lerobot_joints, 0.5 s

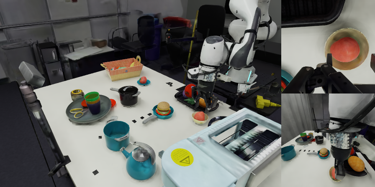R joints 20 22 -9 -126 6 148 10, 546 106 84, 0 0 -100, 6 100 0, 60. Camera 1254 546 622, -52 -69 -50, -80 60 -1
{"j1.pos": 20.4, "j2.pos": 22.3, "j3.pos": -9.2, "j4.pos": -125.7, "j5.pos": 6.4, "j6.pos": 148.5, "j7.pos": 9.6, "grip.pos": 68}

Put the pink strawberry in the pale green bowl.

{"j1.pos": 21.9, "j2.pos": 2.1, "j3.pos": -11.0, "j4.pos": -134.9, "j5.pos": -0.1, "j6.pos": 137.9, "j7.pos": 14.6, "grip.pos": 68}
